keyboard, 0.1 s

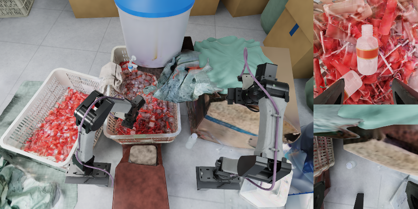R 377 675 431, -1 90 45, 100 2 -1, 90. L -139 1013 465, -11 99 13, 31 -9 95, 53. Camera 1324, 2 86 50, 100 -2 0

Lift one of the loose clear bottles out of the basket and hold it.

L> r1 x1
